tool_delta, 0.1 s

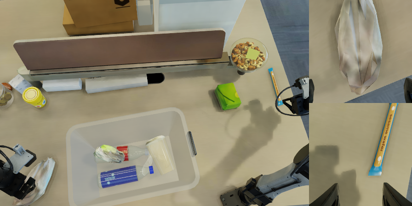R 554 836 372, -20 83 53, 94 1 35, 47. L -460 813 59, -1 100 0, 90 1 -44, 98. Camera 951, 0 92 39, 100 0 0

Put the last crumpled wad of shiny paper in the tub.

R500500500500500500501 L501499515499501505501
